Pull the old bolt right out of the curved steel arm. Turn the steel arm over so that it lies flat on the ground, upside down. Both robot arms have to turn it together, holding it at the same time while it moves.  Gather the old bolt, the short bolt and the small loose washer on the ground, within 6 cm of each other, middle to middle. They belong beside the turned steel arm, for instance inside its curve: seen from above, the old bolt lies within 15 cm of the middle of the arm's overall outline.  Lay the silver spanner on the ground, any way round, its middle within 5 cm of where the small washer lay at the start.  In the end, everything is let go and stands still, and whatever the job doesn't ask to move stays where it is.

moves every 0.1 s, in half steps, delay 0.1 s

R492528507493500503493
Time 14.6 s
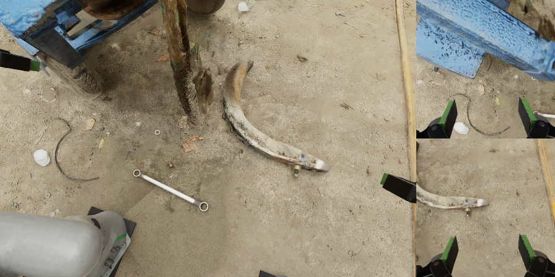C571 R600616268514588545595501468088e539571132 L391615339515588546595499470088e400561191

R484556515484500504493
R477580522477500507494
R479564523481500505500
R479566530481502507494
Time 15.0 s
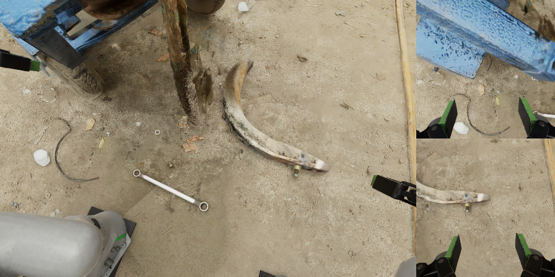C571 R597626269511593536595500470081e541567136 L391615339515588546595499470088e400561191

R478568532481502507493
R475578534480504508494
R479558530483504507500
R478562532483504507493
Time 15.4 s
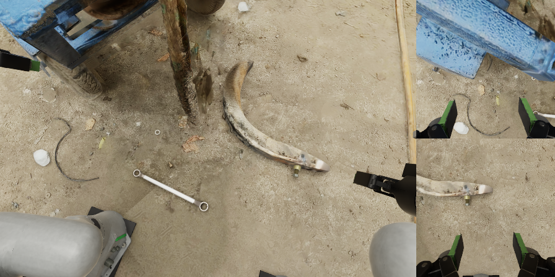C571 R595636272509596527595499470074e544560143 L391615339515588546595499470088e400561191

R475566534482502509493
R472574537478502511493
R477554535484504508500
R479558539482504509494
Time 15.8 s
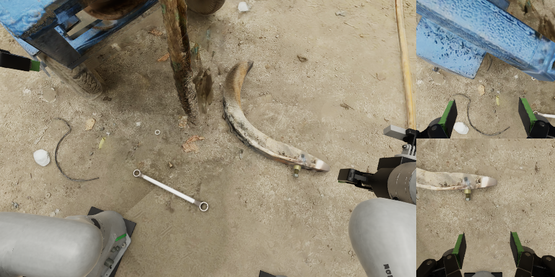C571 R592647274506598517595499470067e548554153 L391615339515588546595499470088e400561191

R477562539482504509494
R473572541478504511494
R478556537483504507500
R477560539481504507493
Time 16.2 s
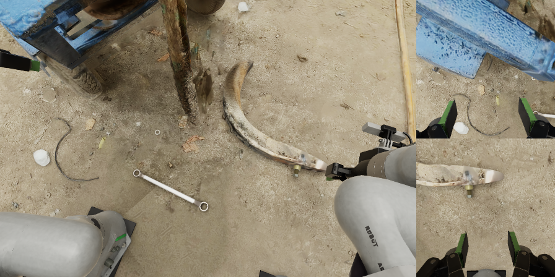C571 R589657276503600507595499470061e552548166 L391615339515588546595499470088e400561191

R475566540480504508493
R471576541478504511493
R476558537484504508500
R477564539482504509493
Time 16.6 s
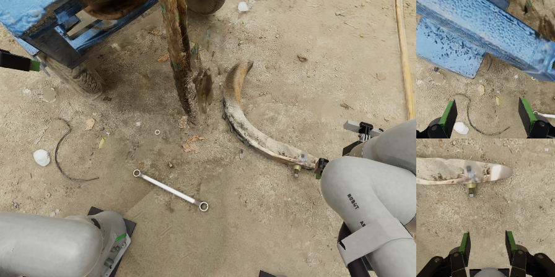C571 R586668279500600496596499470054e557545181 L391615339515588546595499470088e400561191

R475568540481504507494
R473572541480504508494
R476560537483504507500
R478556537485504506493
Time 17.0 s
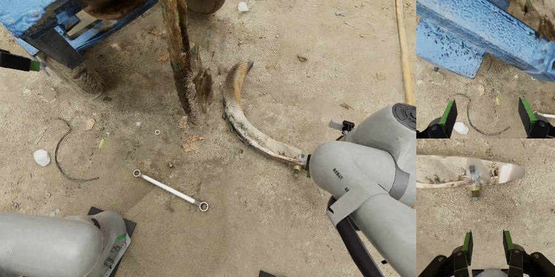C571 R584678282497599486596499471048e560545196 L391615339515588546595499470088e400561191

R479548534488506507493
R479540530490506506493
R480534525490506506500
R483526522491504504500
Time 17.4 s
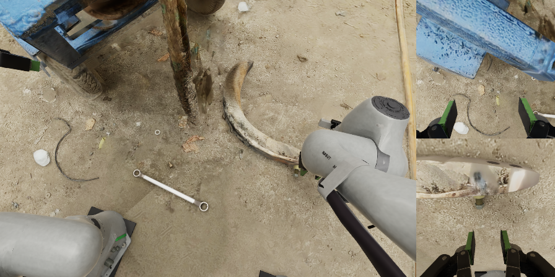C571 R582685285494598480596499471041e563546207 L391615339515588546595499470088e400561191

R484520519493504503500
R483516517493504503500
R484512515493504503500
R484512513493504503500
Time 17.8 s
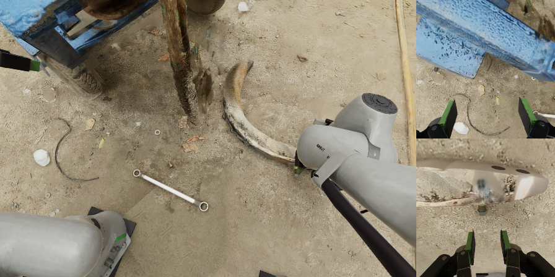C571 R581689287494597477596499471041e564548213 L391615339515588546595499470088e400561191

R484512513493506503500
R485508510495506504500
R487502510495506504500
R488498507497504503500
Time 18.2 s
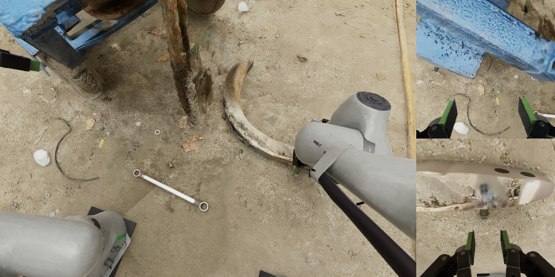C571 R580691287493597475596499470041e565549216 L391615339515588546595499470088e400561191

R490494506
R490494506
R490494506
R490494506
R489494504
R489494504
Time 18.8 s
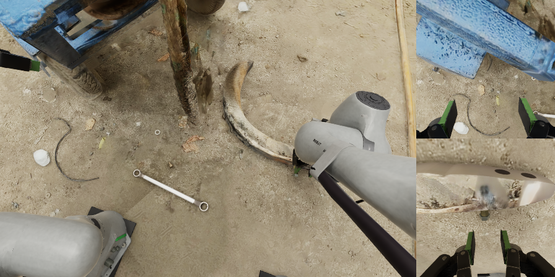C571 R580691288493596475595499470041e565549216 L391615339515588546595499470088e400561191

R491494506
R491496504
R493496503
R493498503
R493498503
R493498503
R493498503
R493496503
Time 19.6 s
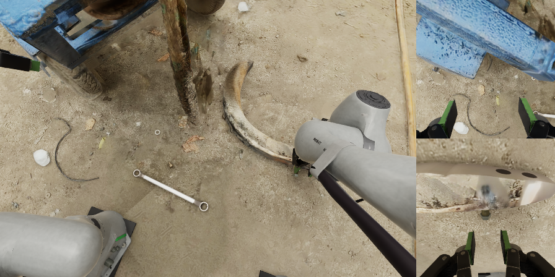C571 R580691288492596475595500470041e565549216 L391615339515588546595499470088e400561191

R493496503
R495498504
R496500501
hold
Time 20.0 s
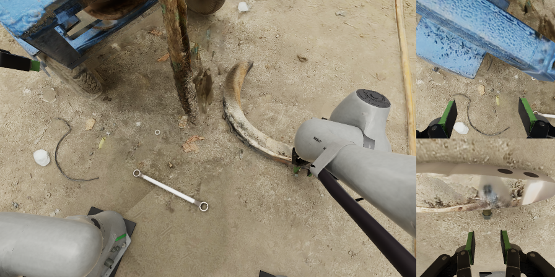C571 R579691288492596474595500469041e565549217 L391615339515588546595499470088e400561191

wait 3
R498526494
R498548490
R498552490
R498558490
R498556490
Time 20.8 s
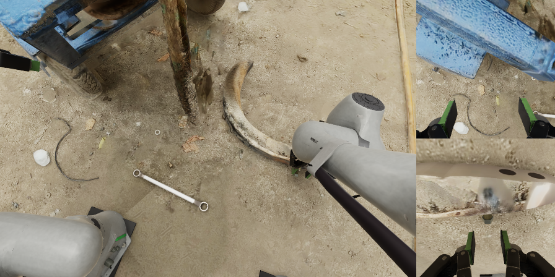C571 R579696287491596473595500469041e566551220 L391615339515588546595499470088e400561191

R499548492
R499538492
R500530494
R500526494
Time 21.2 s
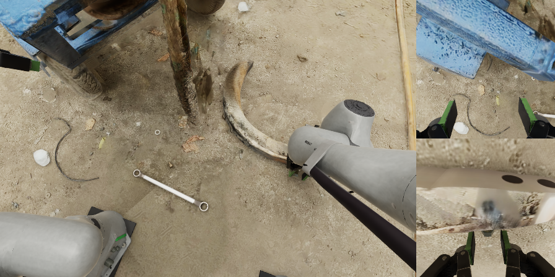C571 R579703286491596472595500469041e567553225 L391615339515588546595499470088e400561191

R500524494
R500524494
R500524494
R500524494
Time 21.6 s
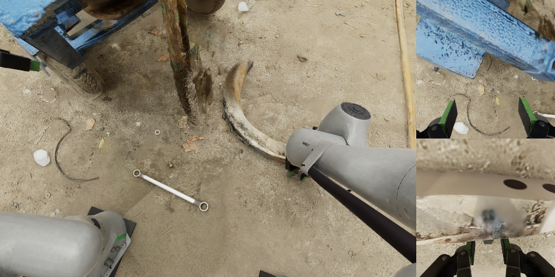C571 R579706286491596472595500469041e568554227 L391615339515588546595499470088e400561191

R500518494
R500512494
R500506494
R500502496
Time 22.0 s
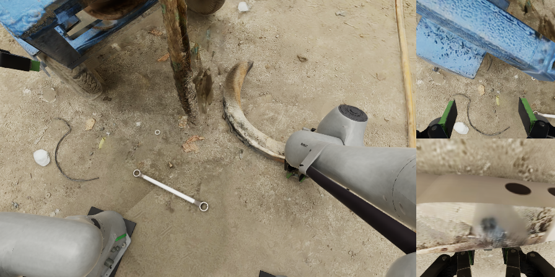C571 R579708286491596473595500469041e568555228 L391615339515588546595499470088e400561191

R500500494
R500500496
R500500496
R500500496
R500500494
R500500494
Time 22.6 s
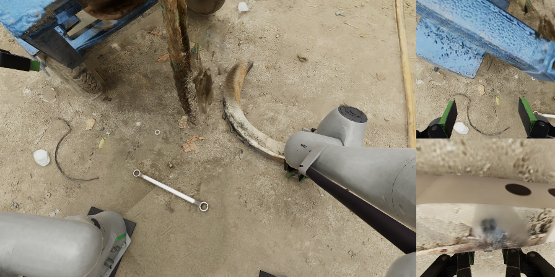C571 R579708286491596473595500469041e568555228 L391615339515588546595499470088e400561191

R500498494
R500498496
R499496496
R499496496
R499496496
R499496496
R499496496
R499496496
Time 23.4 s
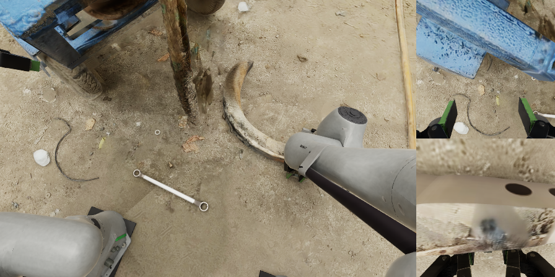C571 R579708286491596474595500469041e568555228 L391615339515588546595499470088e400561191

R499496496
R501494497
R501494497
R502492499
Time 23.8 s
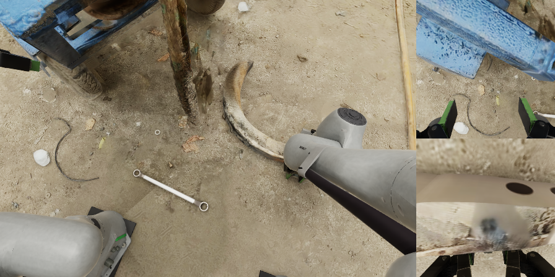C571 R579709285491596474595500469041e568555228 L391615339515588546595499470088e400561191

R502494499
R501494497
R501494497
R501494497
R502494499500500500460
R502494499500500500460
R502494499500500500460
R501494497500500500474
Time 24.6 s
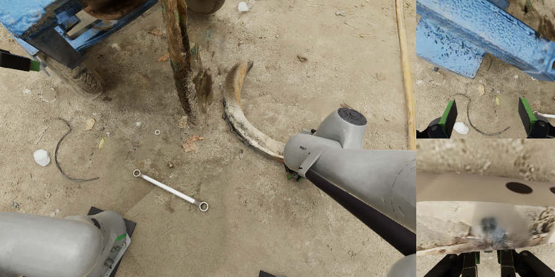C571 R579709285491596474595500469022e568555228 L391615339515588546595499470088e400561191

R501496497500500500478
R501496497500500500478
R501496497500500500478
R501496497
R501496497
R501496497
R501496497
R498496490
R495496481
R492496469
R488496458
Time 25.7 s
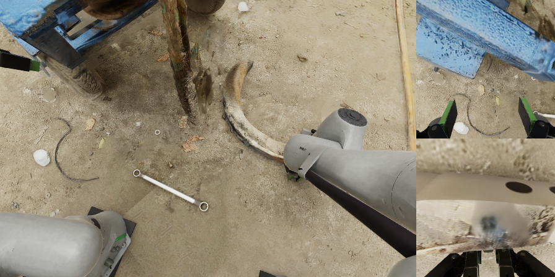C571 R579708285492597476595500469022e568554227 L391615339515588546595499470088e400561191

R484494448
R484494442
R483496440494500500490
R486496454
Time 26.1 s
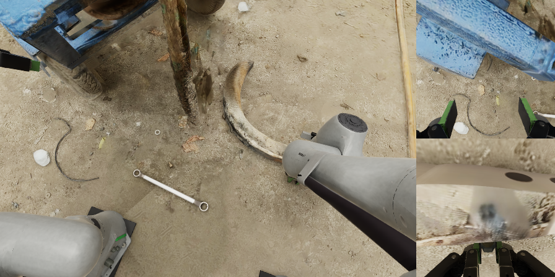C571 R577708280492596475595500469022e567553225 L391615339515588546595499470088e400561191

R490494474
R493492488
R492494490
R491494488
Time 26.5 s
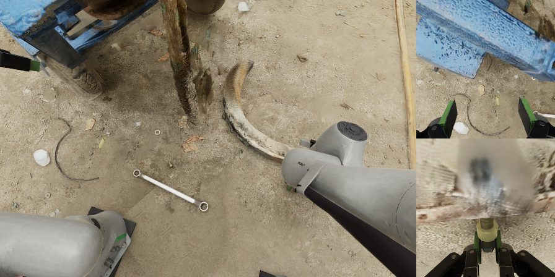C571 R576707275492596474595500469022e566551221 L391615339515588546595499470088e400561191

R493496492
R495498498
R494498502
R496500506
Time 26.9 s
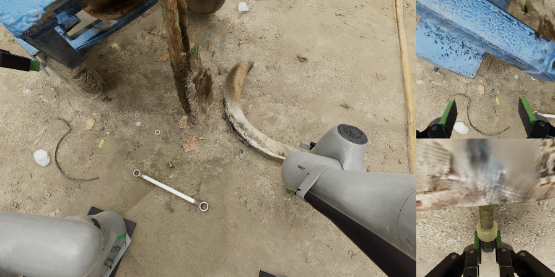C571 R576707273492596474595500469022e566550220 L391615339515588546595499470088e400561191

R497500508
R497500508
R497500508
R497500508
R497500508
R497500510
R497500510
R497500508
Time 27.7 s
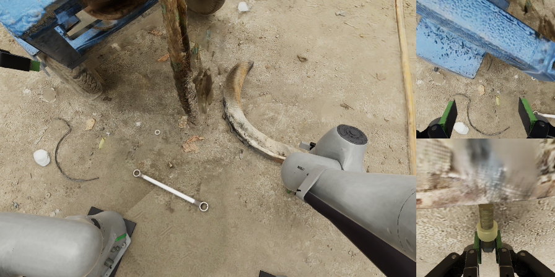C571 R575707273492596474595500469022e566550220 L391615339515588546595499470088e400561191

R498500507
R498500507
R500500506
R500500506
R500500506
R500500506
R500500506
R500500506
R500500506
R500500504
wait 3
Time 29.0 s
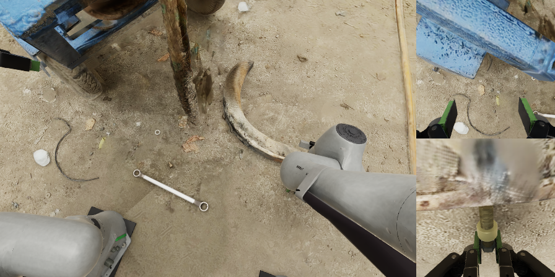C571 R575706275492596474595500469022e565549217 L391615339515588546595499470088e400561191

hold
R502466499
R502432499
R493414492498496501490
R485410484500492500490
R469438471500484500490
R455470457500476500490
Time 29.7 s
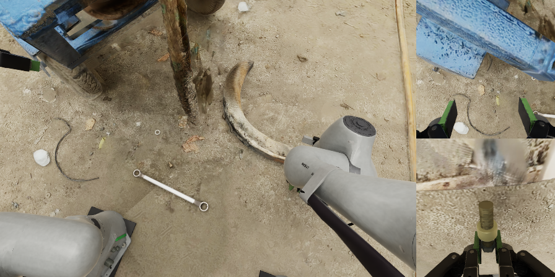C571 R572694275493596475596500472022e562547210 L391615339515588546595499470088e400561191

R448512445498472501490
R452538444498470501490
R465546454498472501490
R480548467501478502490
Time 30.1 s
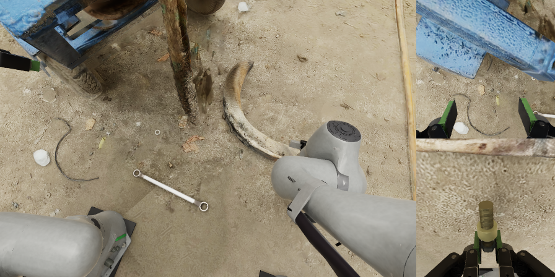C571 R565697269495596473598499481022e560546207 L391615339515588546595499470088e400561191

R494546479501482502490
R501546487500486500490
R503544490498488501490
R503540492498488501490
